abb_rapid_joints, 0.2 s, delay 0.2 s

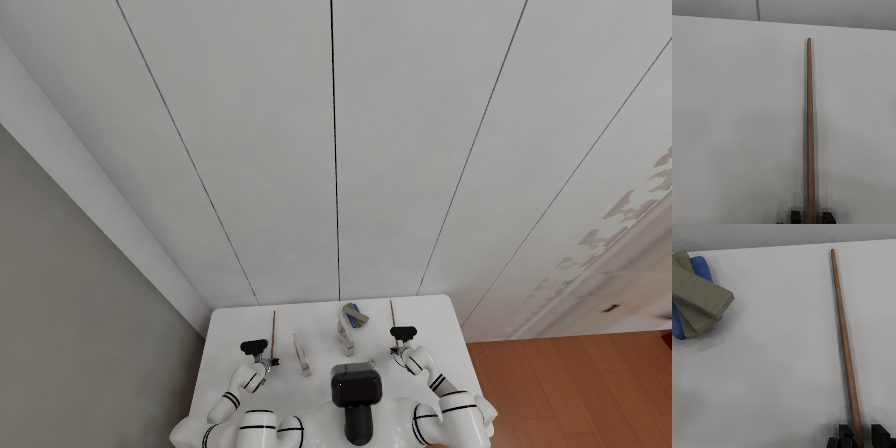R joints 5 108 -121 -101 7 70 42, 325 -230 19, 43 -3 -90, -6 -100 0, 21. L joints -4 -85 126 96 -26 -45 -44, 325 319 17, 39 0 -92, 1 -100 0, 22. Camera -101 45 1355, 66 -3 -75, -8 -100 -2
T_ROB_R: MoveAbsJ [5.4,108.1,-120.6,-100.9,6.8,70.0,42.1], vmax, fine, tool0;
T_ROB_R: g_MoveTo 21.3;
T_ROB_L: MoveAbsJ [-4.0,-84.7,126.3,96.4,-25.7,-45.5,-44.4], vmax, fine, tool0;
T_ROB_L: g_MoveTo 22.1;

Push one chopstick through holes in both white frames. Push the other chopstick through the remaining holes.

T_ROB_R: MoveAbsJ [5.2,108.7,-121.2,-99.4,6.0,68.1,42.5], vmax, fine, tool0;
T_ROB_R: g_MoveTo 8.3;
T_ROB_L: MoveAbsJ [-4.0,-85.5,126.7,94.6,-25.2,-43.6,-43.8], vmax, fine, tool0;
T_ROB_L: g_MoveTo 7.8;
